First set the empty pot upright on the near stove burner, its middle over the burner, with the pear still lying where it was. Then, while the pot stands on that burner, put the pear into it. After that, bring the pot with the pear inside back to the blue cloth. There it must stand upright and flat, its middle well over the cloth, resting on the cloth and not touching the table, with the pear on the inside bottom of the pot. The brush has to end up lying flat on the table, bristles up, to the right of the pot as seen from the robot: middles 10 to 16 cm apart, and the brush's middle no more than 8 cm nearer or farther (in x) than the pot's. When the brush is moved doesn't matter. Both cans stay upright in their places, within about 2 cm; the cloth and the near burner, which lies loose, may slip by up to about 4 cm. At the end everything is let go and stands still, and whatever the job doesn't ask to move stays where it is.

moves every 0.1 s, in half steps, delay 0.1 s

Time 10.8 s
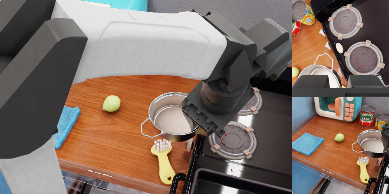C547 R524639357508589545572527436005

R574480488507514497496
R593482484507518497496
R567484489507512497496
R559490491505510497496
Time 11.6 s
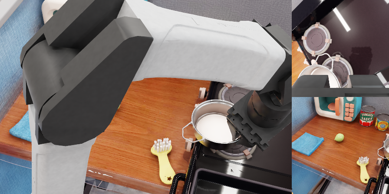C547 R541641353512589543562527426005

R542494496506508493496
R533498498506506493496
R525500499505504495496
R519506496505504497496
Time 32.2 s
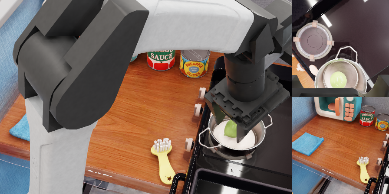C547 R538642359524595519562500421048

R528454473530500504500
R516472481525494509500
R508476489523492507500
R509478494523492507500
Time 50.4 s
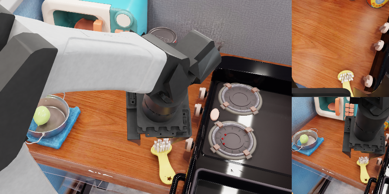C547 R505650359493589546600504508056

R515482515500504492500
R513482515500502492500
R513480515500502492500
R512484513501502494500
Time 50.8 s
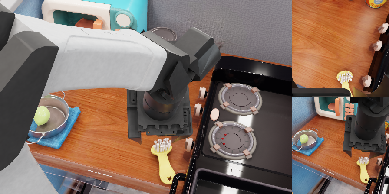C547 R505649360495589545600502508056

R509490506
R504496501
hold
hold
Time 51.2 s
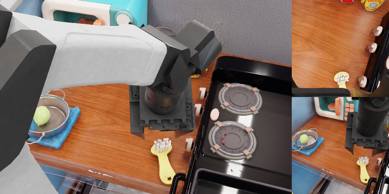C547 R507648361497589546600500507056

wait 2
R500516502
R501530504498498500500
R501546504496498501500
R494556499491496502500
R489546492491498502500
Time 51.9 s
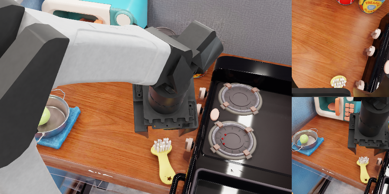C547 R509650363498589546600499507056

R487546485491498504500
R487546485491498504500
R487548485491498504500
R483542482493498505500
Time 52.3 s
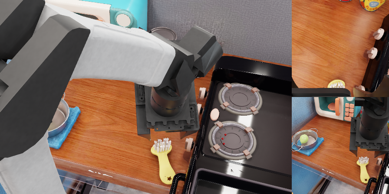C547 R509655365498589545600498508056

R485538483493498503500
R485538483493498503500
R485540483493498503500
R483542482493498505500
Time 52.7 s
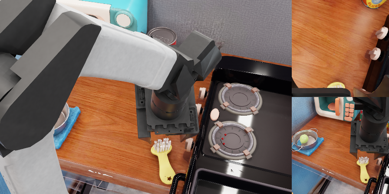C547 R510658365498590544600498508056

R483538482493498505500
R483530482493498505500
R484526480493498503500
R485522483495498503500
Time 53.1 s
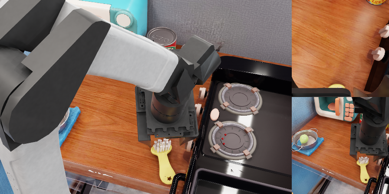C547 R510660365497590543600499509056

R485522483495498503500
R485522483495498503500
R485522483495498503500
R487518485
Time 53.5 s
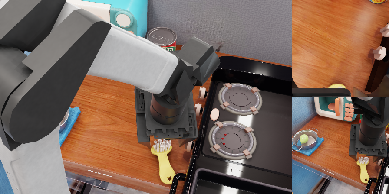C547 R509661365497590543600499509056

R492510490
R493508493
R493508493
R491508492498498502495
R489508492498498502495
R489506494498498502492
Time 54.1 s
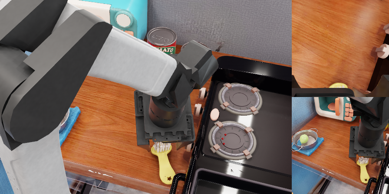C547 R508662363497591541600500509051

R496500499500500500492
R502498502502500500492
R502498500502500500492
R502498500502500500495
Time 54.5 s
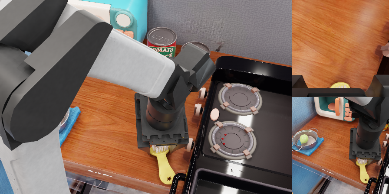C547 R507663363496591540600501509040

R502498500502500500492
R502498500502500500495
R502498502502500500495
R500498502502500500506
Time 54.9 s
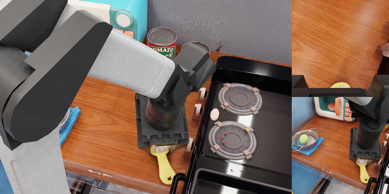C547 R507663363496591540600501509039

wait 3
R488478508
R479458514
R458450526
R448448547505502495500
R449454549505504495500
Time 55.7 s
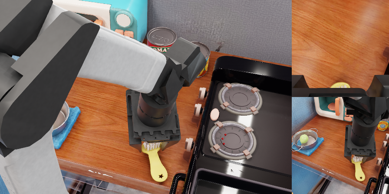C547 R501660364493592539599503513039

R446466544501510496500
R444472544501512494500
R441474547501512494500
R468474538503514495500
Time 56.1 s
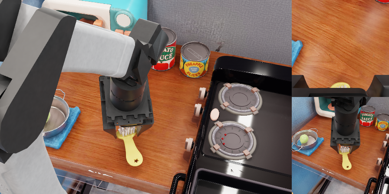C547 R489658370491592538599503516039

R476484536506516493500
R480488539506514493500
R474494538506510493500
R476498528503510496500
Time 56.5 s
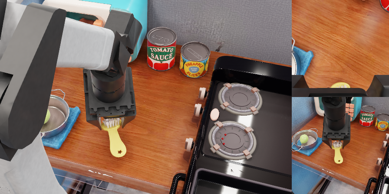C547 R482657374492591540599502514039

R483502523501510496500
R491510513496510497500
R498514510497510495500
R503516507499508496500
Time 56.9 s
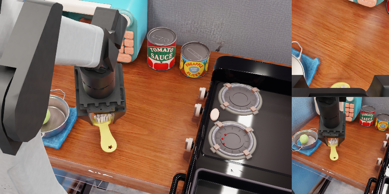C547 R478658377493591541599502513039

R503518505499506496500
R501522496495506497500
R500524492494506499500
R499518494494506499500
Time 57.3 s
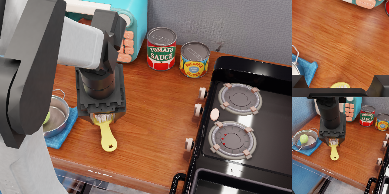C547 R478660379494590543599501512039

R501512496495504497500
R501508496496504497500
R502506498
R503506496496504497500
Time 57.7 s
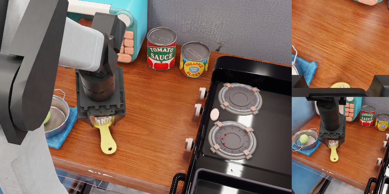C547 R478661378494591542599501512039

R501506496496504497500
R501504496
R500504498
hold
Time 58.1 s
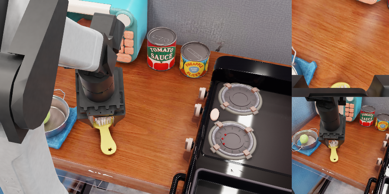C547 R478662378495591541599501511039

hold
hold
hold
hold
R500500500500500500518
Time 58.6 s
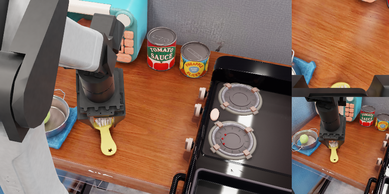C547 R478662378496591541600500510039

R500500500500500500518
R500500500500500500511
hold
hold
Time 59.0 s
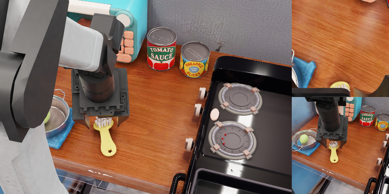C547 R478662378496591541600500510057

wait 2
R499478496502500500500
R498458491506500499500
R497424485513500498500
R499392485521500496500
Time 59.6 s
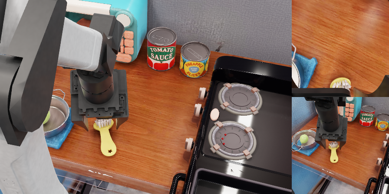C547 R478660376496592539600501510056

R497388475517500497500
R498394469513500496500
R502410480513500496500
R507418495517500497500
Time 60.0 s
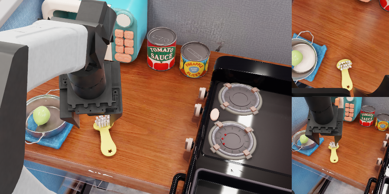C547 R476647367496591541600500510056

R509438508515500497500
R507456514513498496500
R509464516511500498500
R509466516511500498500
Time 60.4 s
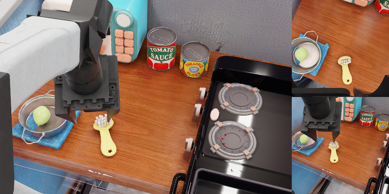C547 R475642365496590543600500510056

R509466516511500498500
R509466518511500496500
R509472514511500498500
R507482507506500499500
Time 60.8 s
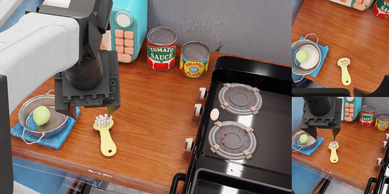C547 R476640367497589545600499510056

R504494501
hold
hold
hold
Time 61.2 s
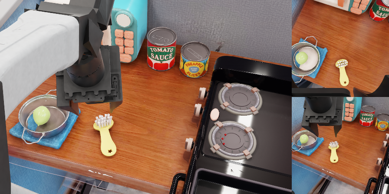C547 R477638367498588547600498509056

hold
hold
hold
hold
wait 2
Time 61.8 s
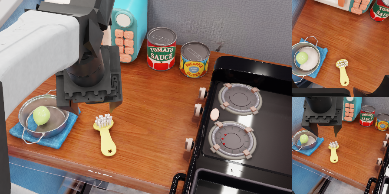C547 R477638367497588547600498510056

hold
hold
hold
hold
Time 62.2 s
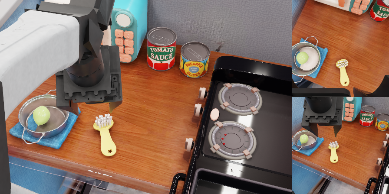C547 R477638367497588547600498510056

done
